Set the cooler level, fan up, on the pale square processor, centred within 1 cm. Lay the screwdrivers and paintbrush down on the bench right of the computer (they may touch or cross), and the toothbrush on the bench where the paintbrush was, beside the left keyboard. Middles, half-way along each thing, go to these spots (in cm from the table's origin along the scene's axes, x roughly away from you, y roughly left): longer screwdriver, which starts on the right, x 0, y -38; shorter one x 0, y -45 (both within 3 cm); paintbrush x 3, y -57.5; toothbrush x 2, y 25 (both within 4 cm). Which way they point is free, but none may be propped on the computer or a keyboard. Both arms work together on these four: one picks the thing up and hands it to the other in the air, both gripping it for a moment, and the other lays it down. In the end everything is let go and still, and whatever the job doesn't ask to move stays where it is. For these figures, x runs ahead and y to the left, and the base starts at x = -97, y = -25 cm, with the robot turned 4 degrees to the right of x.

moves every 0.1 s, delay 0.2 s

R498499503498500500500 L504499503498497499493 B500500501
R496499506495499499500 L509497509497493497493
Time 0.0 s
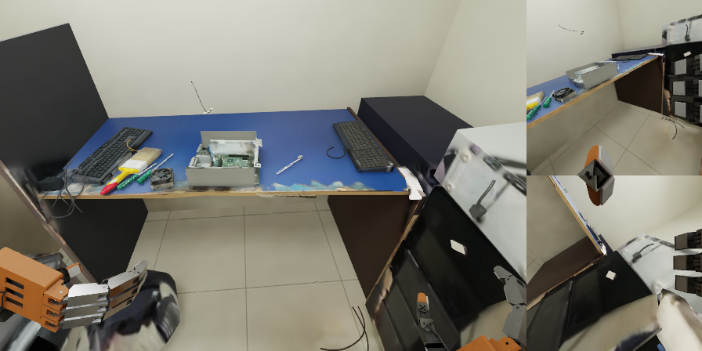C538 R606645315499538592400497500114e605640224 L392639334499536593594469513121e360625261 E500537

R492497512490497498500 L517496517494486494500e506506494
R490495517487496498500 L522495521490480491500e511509493
R487493521484495498493 L525493524489478490500
R486492524481495497493 L527493525489477490500
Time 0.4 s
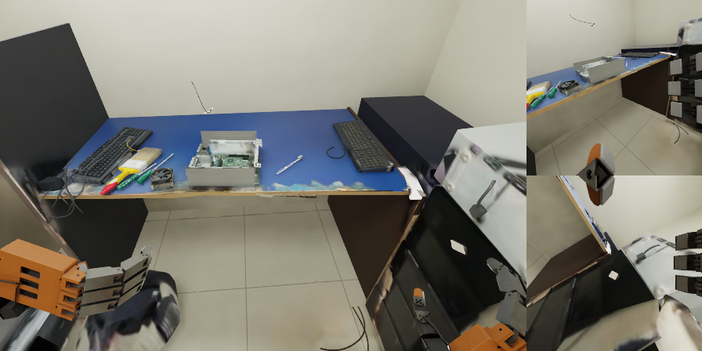C538 R604643320498550587400499498114e607640220 L398638338485547587588466534115e364627260 E500537

R484492525480495497500 L527493526489477490500
R484492525480495497500 L527494526488477490500
R484492525480495497500 L526493526488476490500
R484492525480495497500 L526493526488476491500
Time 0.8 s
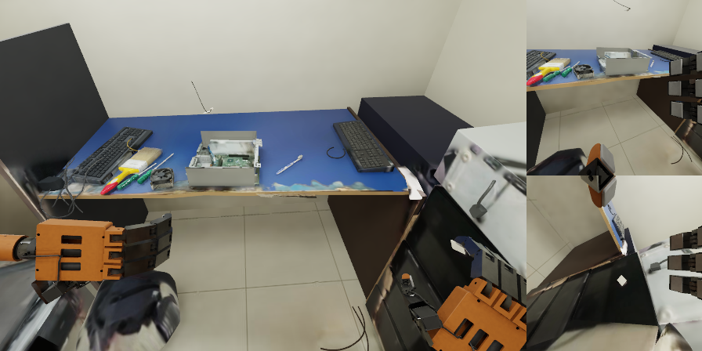C538 R598639331497575566400502493107e612638215 L410636349465568565562465570114e379633260 E500537

R484492525480495498500 L526493526488477491500
R483492525480495498500 L526493526489477491500
R483492525480495498500 L526493526489476491500
R483492525481495499500 L525494526488476491500
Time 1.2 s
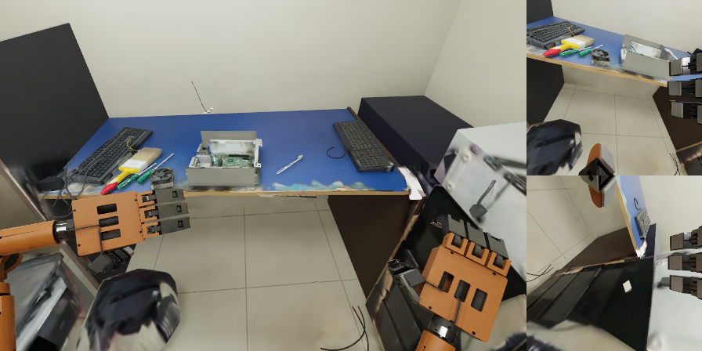C538 R594636339498590544401504488107e609638214 L419635358457581540534474590114e393635260 E500537

R482491525481495499500 L525493526488476491500
R481491526481495499500 L525493526488476491500
R480490527481495500500 L525493526488477491500
R480490526481495500500e449496540 L525493526488477491500
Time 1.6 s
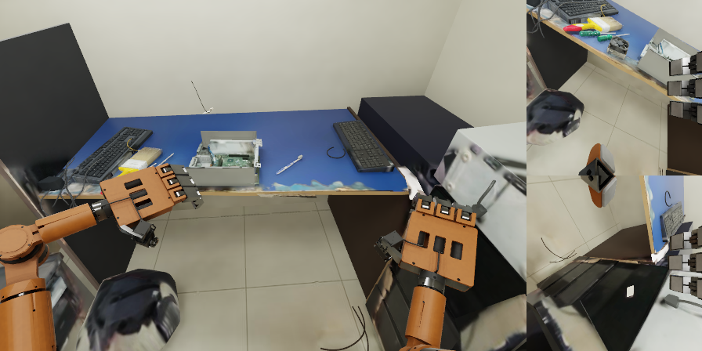C538 R588634349502599514402505482107e596638220 L430633368460592507497491600114e411633263 E500537

R481490524484495501500 L524493525489477492500
R482491522486496501500 L523493524489478492500e532482511
R488494516491497500500 L517494518492484494500e512489510
R490495511495498501500e504499530 L508496513495490498500
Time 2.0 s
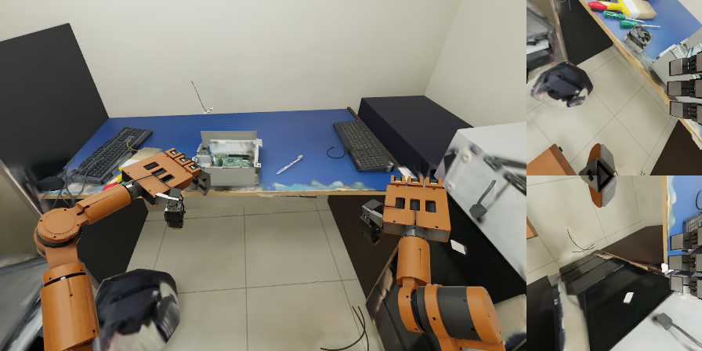C538 R582630358504599487403501475107e580637236 L441631378477595478463513592114e429627267 E500537

R495498505e509501519 L504496507498495499500
R500499503 L502497503e499499502
L500498502e495502501
L500498501
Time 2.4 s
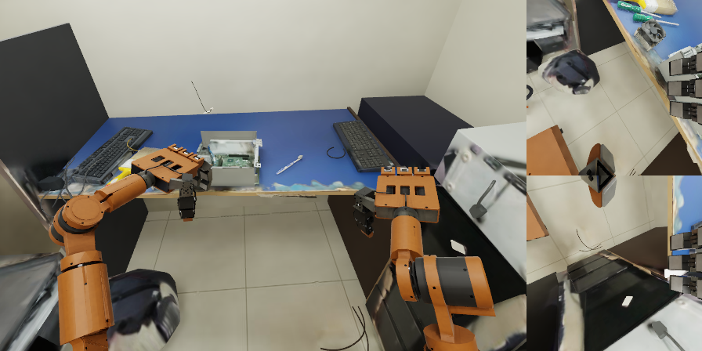C538 R581629360503599483403499475107e579637244 L443631380481594473457517589114e432625269 E500537

L501498501
L501498501
L500498501
hold
B505501502
B509502504
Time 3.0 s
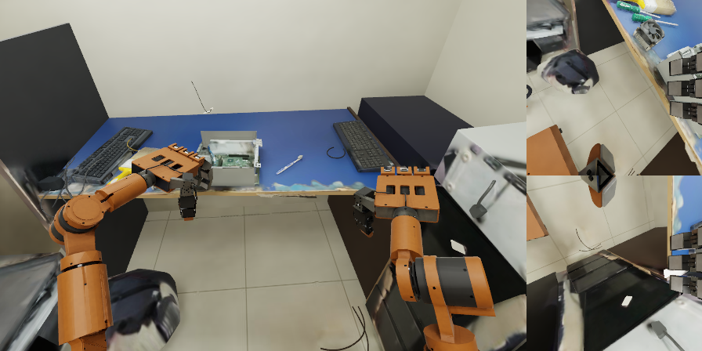C538 R581629360504599483403499474107e579637245 L443630380480594473457516589114e431625269 E500537

B514502505
B518503506
B519504507
B520504507
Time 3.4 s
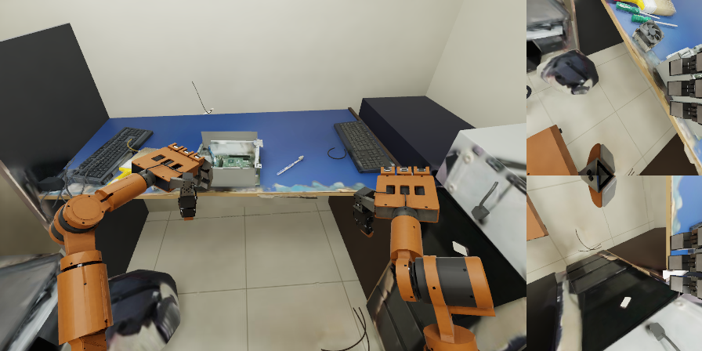C539 R581634365504599483403499474107e580642249 L443635385480594473457516589114e431631273 E500537

B520504508
B519504508
B519504508
B519504508
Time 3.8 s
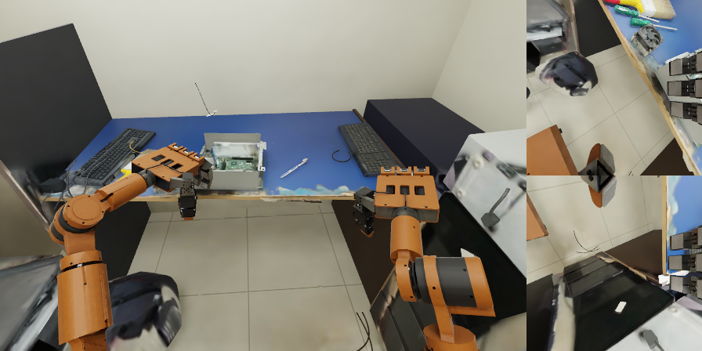C538 R579631364504599484403499474107e578639248 L441632384480594473457516589114e429627272 E500537

B519504508
B520504508
B520504508
B520504508
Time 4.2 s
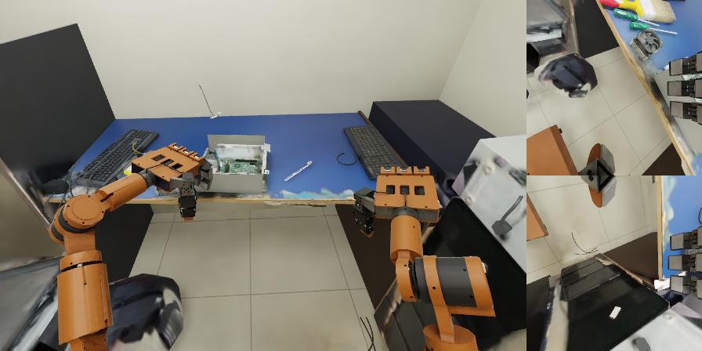C539 R578632364504599483403499474107e577640248 L440633384480594473457516589114e428628272 E500537

B520504508
B519504508
B519504508
B519504508
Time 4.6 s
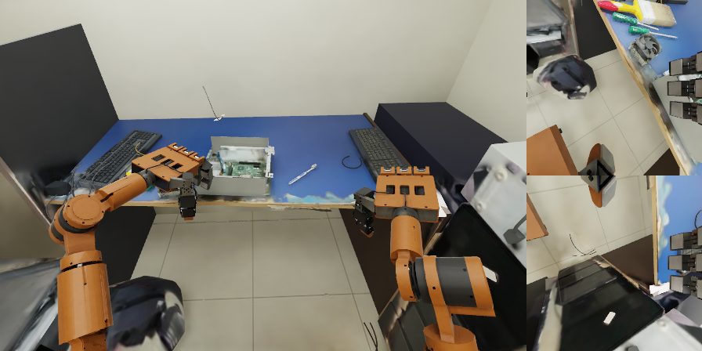C539 R580633365504599484404499474107e579640249 L442634384480594473457516589114e430629273 E500537

B519504508
B520504508
B520504508
B520504508
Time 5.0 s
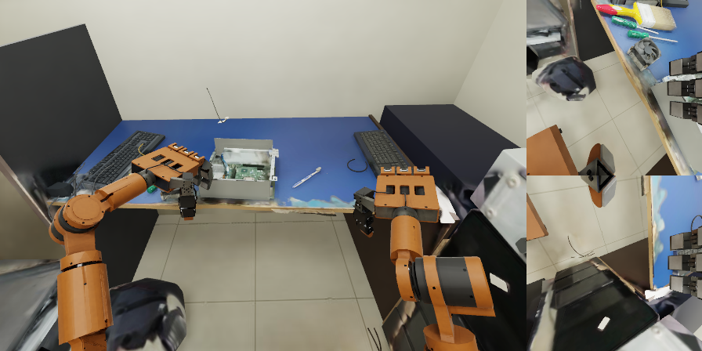C538 R580632364504599484404499474107e579640249 L441633383480594473456516589114e430628272 E500537

B520504508
B520504508
B519504508
B519504508
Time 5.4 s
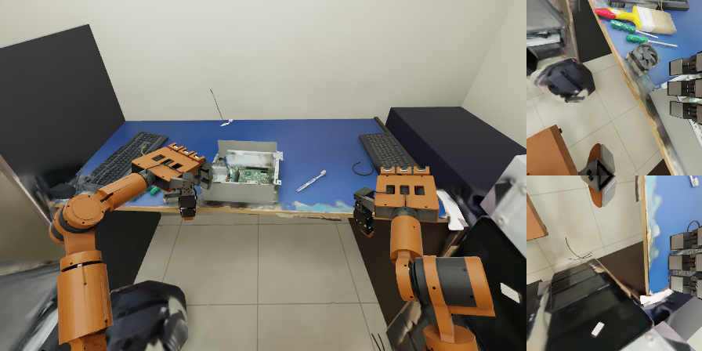C538 R576633368504599484403499474107e575640252 L438634388480594473457516589114e426629277 E500537

B519504508
B519504508
B520504508
B520504508
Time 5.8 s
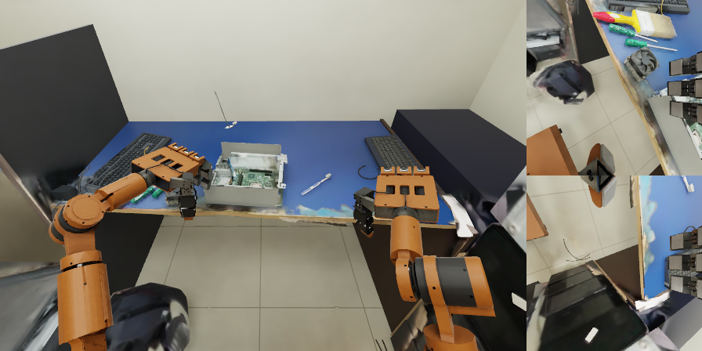C539 R579631364504599484403499474107e579638248 L441632384480594473457516589114e430627272 E500537

B520504508
B520504508
B519504508
B519504508
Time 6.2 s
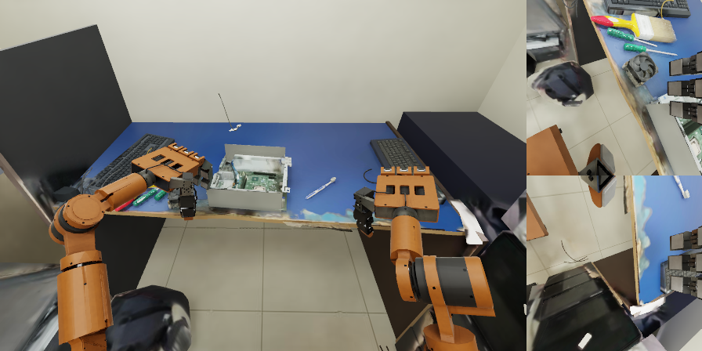C538 R580629367504599484404499472107e581637251 L441630385481594473455516588114e432625273 E500537

B519504508
B519504508
B520504508
B520504508
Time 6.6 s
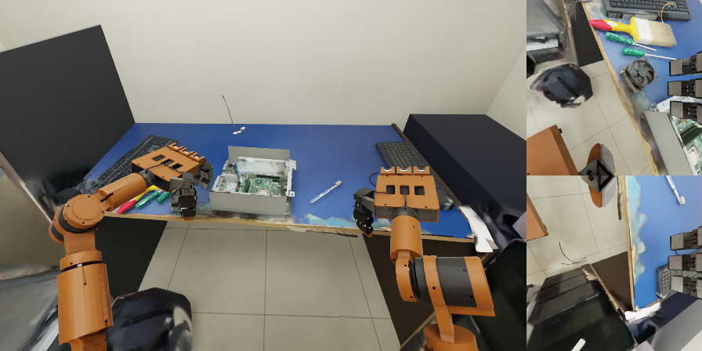C538 R578629366504599484403499474107e577637250 L439630385480594473457516589114e428625274 E500537

B520504508
B520504508
B520504508
B519504508
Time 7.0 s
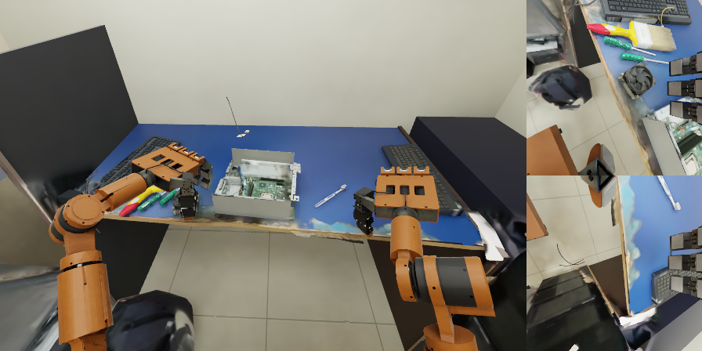C538 R581636366504599484403499474107e580643250 L443636386480594473457516589114e431632274 E500537

B519504508
B519504508
B519504508
B520504508
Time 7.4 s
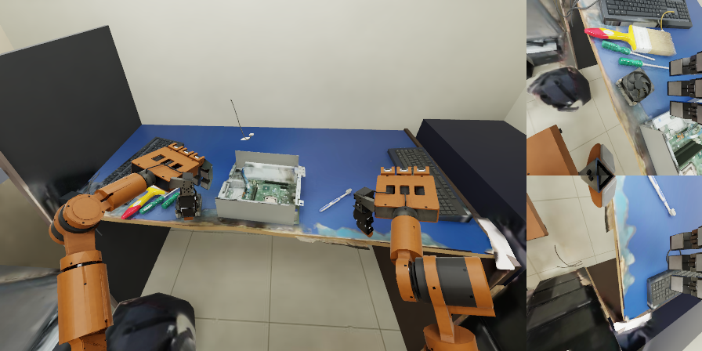C539 R577631365504599484403499474107e577638249 L439632385480594473457516589114e428627274 E500537

B520504508
B520504508
B520504508
B520504508
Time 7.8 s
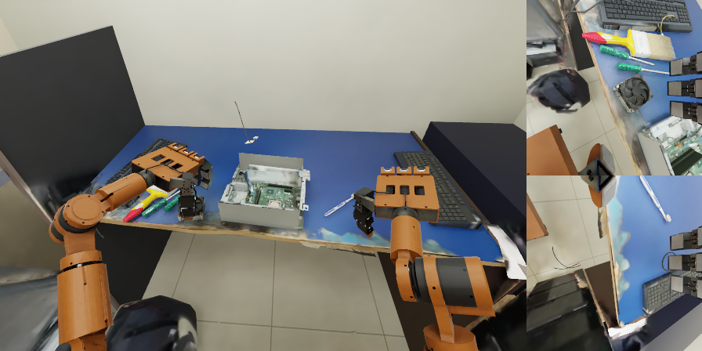C538 R578633368504599484403499474107e577640252 L440634388480594473457516589114e429629277 E500537

B519503508
B519503508
B519503508
B519504508
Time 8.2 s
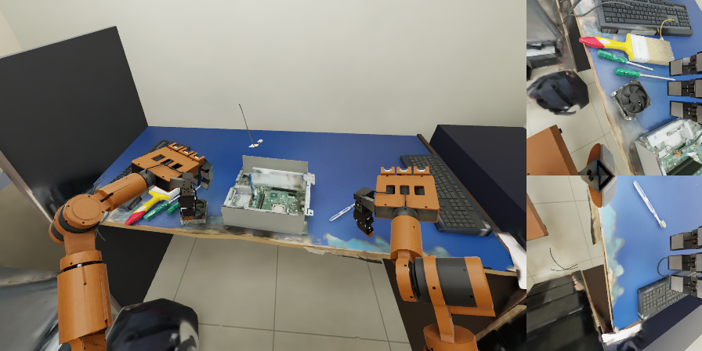C538 R580627366504599484403499474107e579635250 L442628385480594473457516589114e431623274 E500537

B520504508
B520504508
B520504508
B520504508
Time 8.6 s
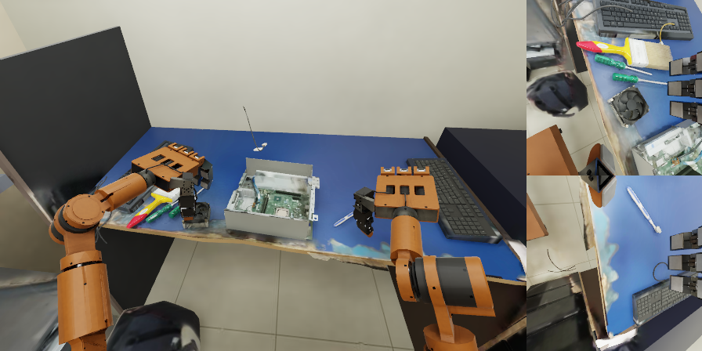C539 R580632363504599484403499474107e579639247 L442633383480594473457516589114e430628271 E500537

B520504508
B519504508
B519504508
B519504508
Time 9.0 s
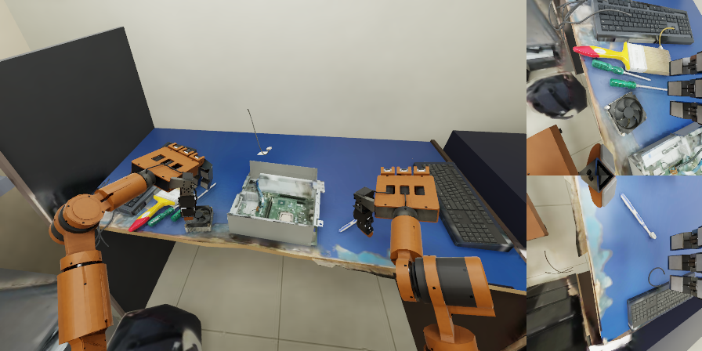C538 R574631365504599483403499475107e572639249 L436632386480594473457516589114e424627274 E500537

B515503506
B510502504
B506501503
hold
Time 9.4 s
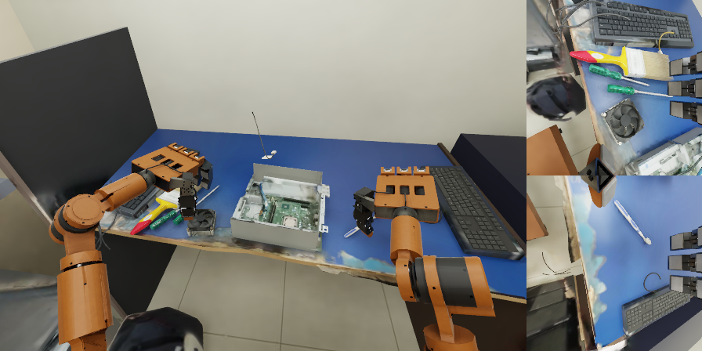C538 R581631365504599483403499475107e579639248 L443632385480594473457516589114e431627274 E500537

hold
hold
hold
hold
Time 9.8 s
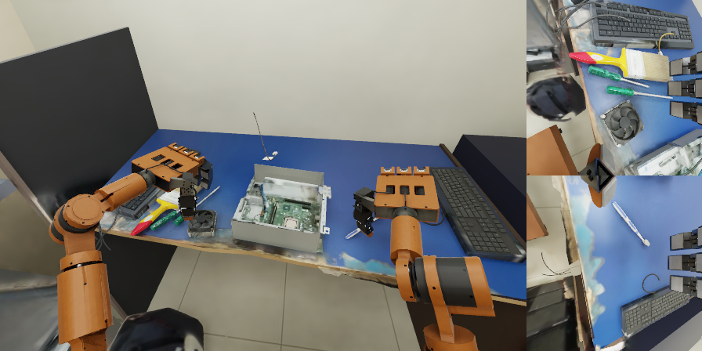C539 R587633362504599483403499474107e585641246 L449634382480594473457516589114e436630271 E500537

L501509501
L501519501
L501531501500501500488e474516488
L502540502500501501488e467518485
L499537501
L500530500
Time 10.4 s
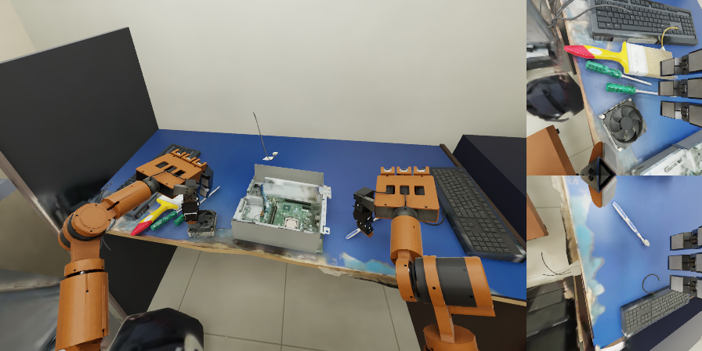C539 R587633362504599484403499474107e585641246 L449645384479594474458515589103e431633267 E500537

L501524500
L500520500e484506493
L500511500500500499487e485505496
L499505500500500500487
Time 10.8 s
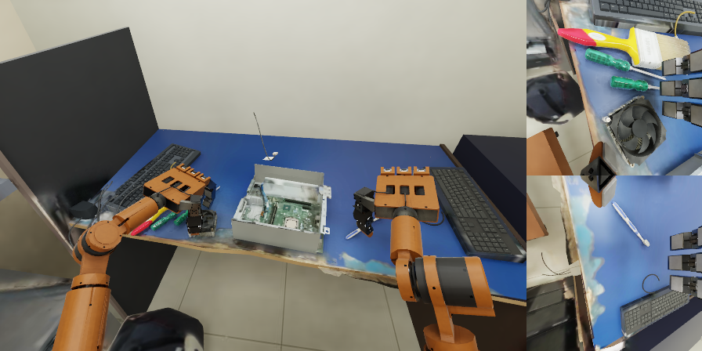C539 R587633362504599484403499474107e585641246 L450656384479594474458515589093e425636263 E500537

L499501500500500500490
L500500500500500500485
L500500500500500500493
L500500500500500500488
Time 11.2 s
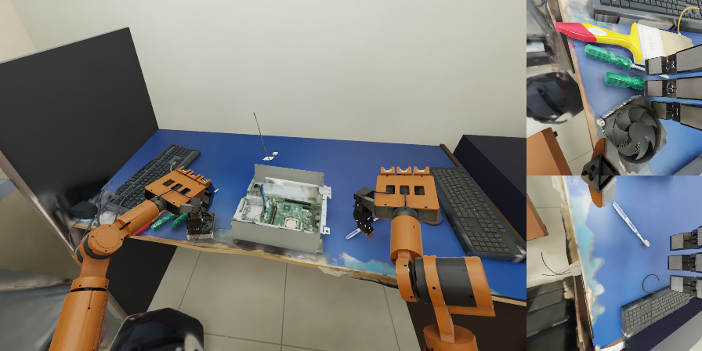C539 R587633362504599484403499474107e585641246 L450657384480594474458515589076e423637263 E500537

L500494500e495500502
L500487500e496499504
L500476499
L500466500
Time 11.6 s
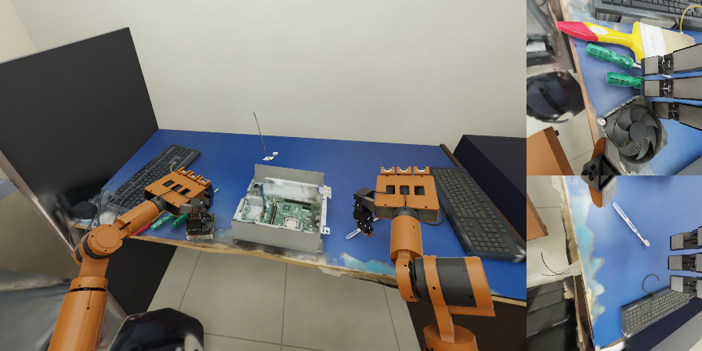C539 R587633362504599484403499474107e585641246 L449654383479594473458516589063e423637265 E500537

L500470501
L499478501
L500490500
L500497500e495500502
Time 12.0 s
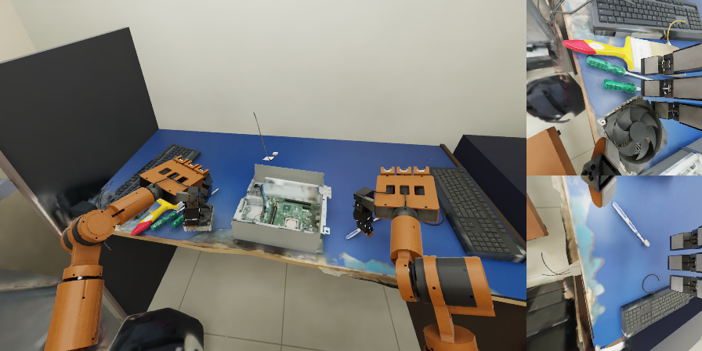C539 R587633362504599484403499474107e585641246 L449644383479594473458516589063e424635267 E500537

Le494501501
hold
hold
hold
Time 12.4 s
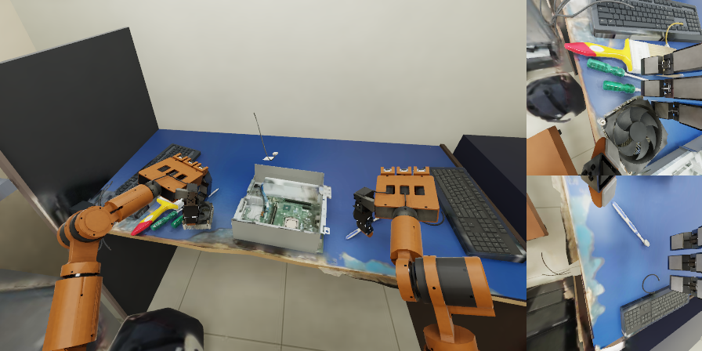C539 R587633362504599484403499474107e585641246 L449643383479594473458516589063e423634270 E500537

L505499506499502500500
L510498512499505500500
L520495522498510500500
L527494529496513500500
L535493524497511500500
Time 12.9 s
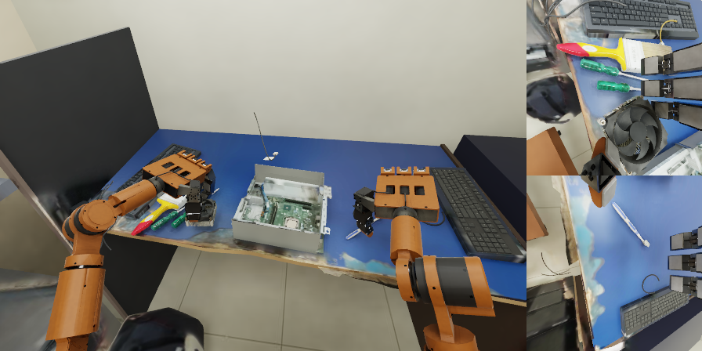C539 R586633363504599484403499474107e585641247 L455643389476593473467519593063e423630277 E500537

L540494516498507499500
L545497505499504499500
L547498499
L549500496e518493499
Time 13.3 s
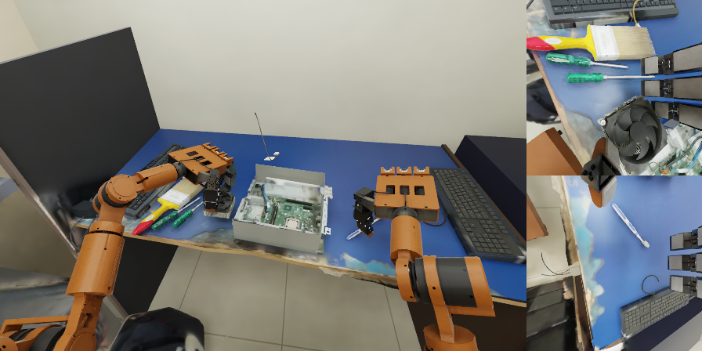C539 R587633362504599484403499474107e585641246 L469642395474593472476521595063e425624285 E500537

L550501495e516493499
L549501494
L551500493
L553501492
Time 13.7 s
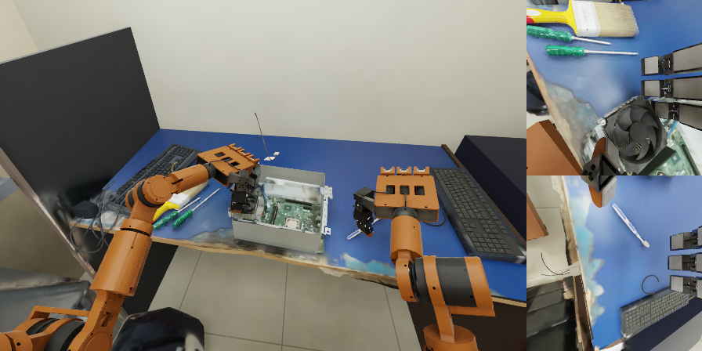C539 R587633362504599484403499474107e585641246 L490642393474593472476522595064e434620285 E500537

L553501492e518487501
L551500492e515486504
L547500494
L536500495
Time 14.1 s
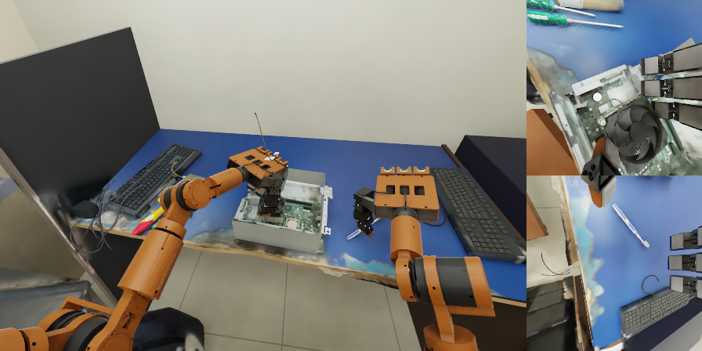C539 R587633362504599484403499474107e585641246 L512643390474593472476522595064e444615284 E500537

L525499497
L511499499e498494507
L502499501
hold
